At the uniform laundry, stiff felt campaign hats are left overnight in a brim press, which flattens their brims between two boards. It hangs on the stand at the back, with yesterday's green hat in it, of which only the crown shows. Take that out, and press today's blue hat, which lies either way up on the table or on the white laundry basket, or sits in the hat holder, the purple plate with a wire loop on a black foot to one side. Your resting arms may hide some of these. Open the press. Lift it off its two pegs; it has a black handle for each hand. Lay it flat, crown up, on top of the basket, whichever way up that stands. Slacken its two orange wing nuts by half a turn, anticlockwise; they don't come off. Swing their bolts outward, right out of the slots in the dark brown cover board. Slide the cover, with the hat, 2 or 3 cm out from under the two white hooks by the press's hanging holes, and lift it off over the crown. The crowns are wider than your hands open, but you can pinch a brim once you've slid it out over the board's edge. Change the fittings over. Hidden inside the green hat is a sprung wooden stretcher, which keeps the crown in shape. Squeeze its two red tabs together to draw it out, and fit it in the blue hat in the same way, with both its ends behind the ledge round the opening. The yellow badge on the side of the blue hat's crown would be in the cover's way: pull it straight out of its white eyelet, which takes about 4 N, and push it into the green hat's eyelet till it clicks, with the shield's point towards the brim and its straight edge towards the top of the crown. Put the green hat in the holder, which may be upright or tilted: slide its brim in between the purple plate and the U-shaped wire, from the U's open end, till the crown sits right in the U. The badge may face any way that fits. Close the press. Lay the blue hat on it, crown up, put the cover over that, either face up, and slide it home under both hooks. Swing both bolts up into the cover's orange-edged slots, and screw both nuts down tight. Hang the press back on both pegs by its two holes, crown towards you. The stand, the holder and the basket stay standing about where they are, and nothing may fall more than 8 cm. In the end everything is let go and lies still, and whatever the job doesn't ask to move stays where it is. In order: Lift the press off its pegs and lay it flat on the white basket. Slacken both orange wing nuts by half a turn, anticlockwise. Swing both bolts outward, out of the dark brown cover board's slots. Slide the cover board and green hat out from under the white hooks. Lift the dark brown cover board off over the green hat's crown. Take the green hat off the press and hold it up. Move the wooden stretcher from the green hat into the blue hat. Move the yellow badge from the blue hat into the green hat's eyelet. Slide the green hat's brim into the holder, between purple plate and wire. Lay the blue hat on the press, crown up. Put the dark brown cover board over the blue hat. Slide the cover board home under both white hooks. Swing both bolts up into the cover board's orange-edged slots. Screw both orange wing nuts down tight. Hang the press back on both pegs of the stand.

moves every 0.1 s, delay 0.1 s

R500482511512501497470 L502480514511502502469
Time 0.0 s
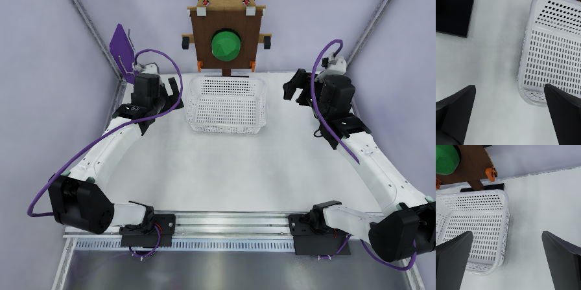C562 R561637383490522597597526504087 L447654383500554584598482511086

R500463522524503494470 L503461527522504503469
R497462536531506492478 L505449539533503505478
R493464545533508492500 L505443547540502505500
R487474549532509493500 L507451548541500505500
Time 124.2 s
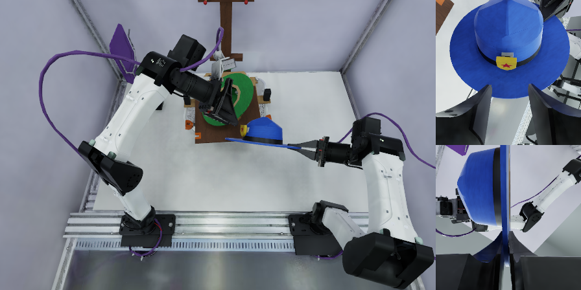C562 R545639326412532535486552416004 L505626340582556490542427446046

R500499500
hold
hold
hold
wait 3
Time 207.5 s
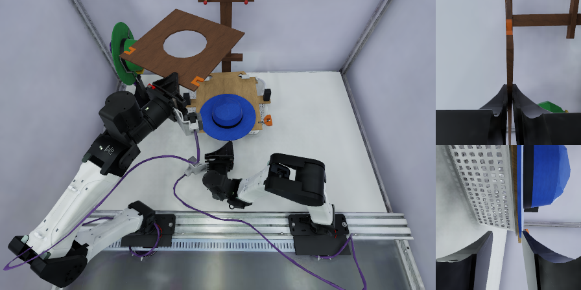C562 R503679349496510599511401510036 L469602360561502579499600499005

R569491505462504531500
R564498510457503528500
R556504510453501526500
R540505509452501527500 L499499500
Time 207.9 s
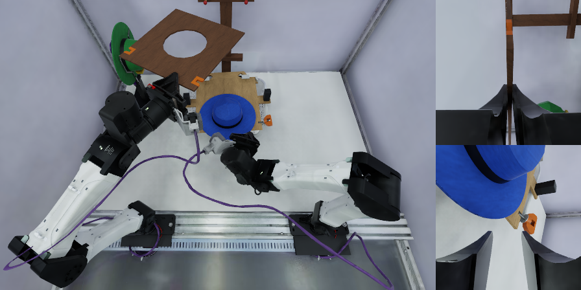C562 R521668354493533594547418533036 L469602360561502579499600499005

R526503508453501529500 L497497501501498499496
R519500510454503531500 L504503501501495499496
R516497510456505533500 L511509500502493498496
R513496513459508535500 L524522501502488497496
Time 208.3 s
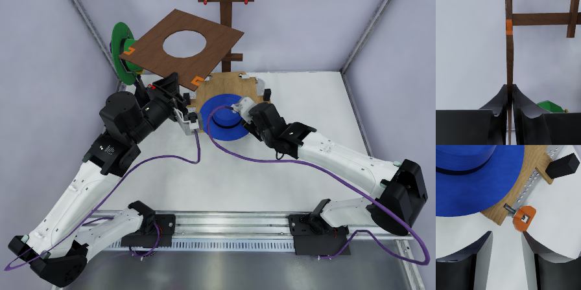C562 R533663365484561577572454552036 L470603360560502580499600499005

R512501514460510535500 L532529502503484495496
R512505511461513535500 L534531504503477494496
R513504510463516536500 L531528506503472493496
R511503504467519535500 L528524504504466492496
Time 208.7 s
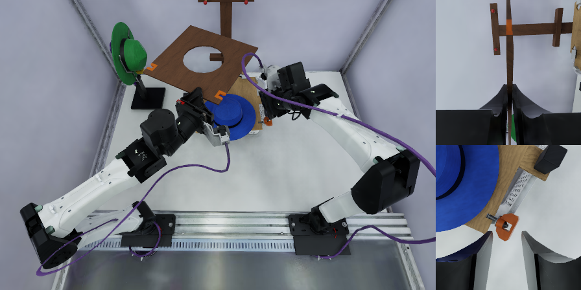C562 R541660376472575560589498545036 L486617359556504583496600497005

R510503499469521534500 L528523501505463491496
R506504492473519528500 L532530497504462492496
R503503489477517524500 L536535494503463493496
R500502488482512518500 L537531494503469493496
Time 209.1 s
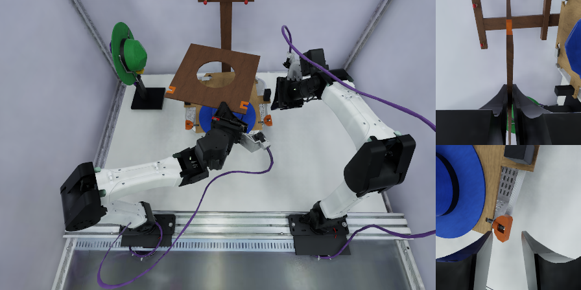C562 R548661380461578548592533520036 L503633358532504595495600498005

R499501489486509513500 L537526493503476492496
R499501491490504508500 L527521494502483493496
R498503493493502505500 L522520496502489495496
R498503494494500503500 L511518497501493497496
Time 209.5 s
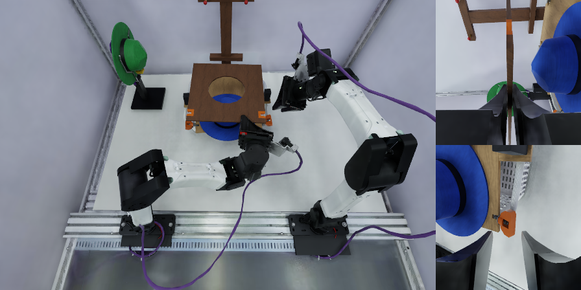C562 R548661378457578545589545507036 L517646357514501599497600499005

R498503495495500502500 L506517498500496500496
R498503495495499502500 L502508498
R499503495496499502500 L501502498
R499502495496499501500 L501500498
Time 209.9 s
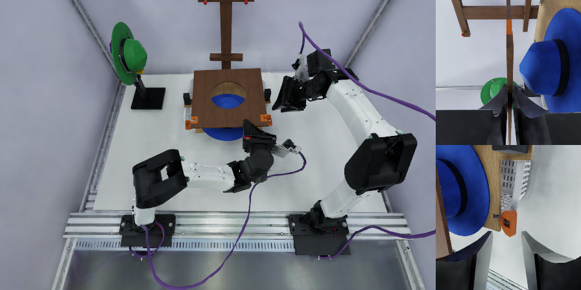C562 R548661378456578545589546507036 L519651357510500600500600500005

R499501496497499501500 L502501498499499503496
R499500497 L502502498499499504496
R499499498 L502502498499499504496
L503502498499500504496
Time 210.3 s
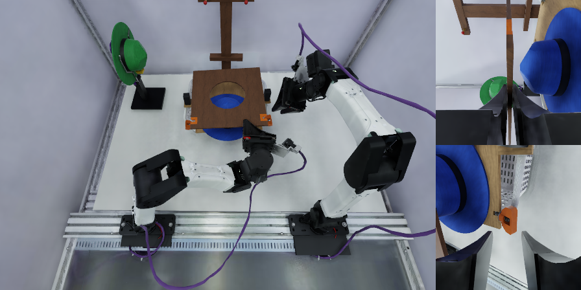C562 R548662377455579542588547505036 L519651357509499600502600501005

L503502499499500504496
L503502500499500504496
L502501501
hold
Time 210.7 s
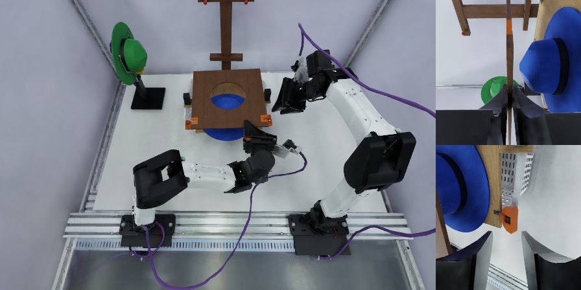C562 R548662377455579541588547505036 L519651356509500600500600500005

hold
hold
hold
hold
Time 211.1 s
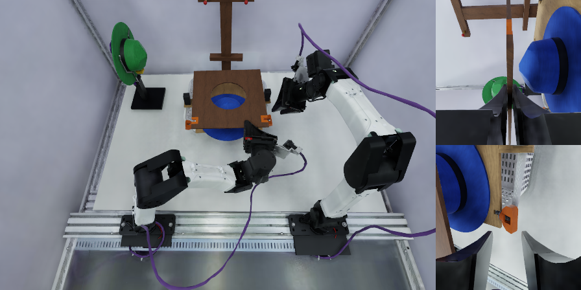C562 R548662377455579541588547505036 L519652356509501600498600499005

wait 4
L497505494501499497496
L495512487502498495496
L496523485502498495496
L496534485501499497496
L496542491
L494543496
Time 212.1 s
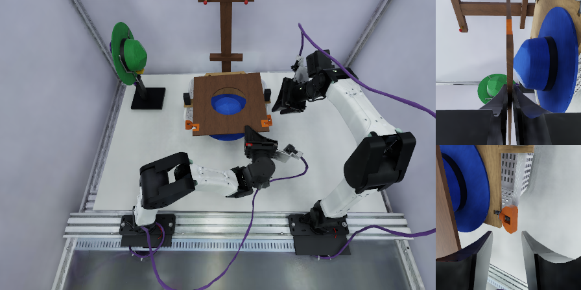C562 R548662377455579541588547506036 L520657353507499600502600501005

L495541498500501500496
L495540499
L496532505500502501496
L497524511
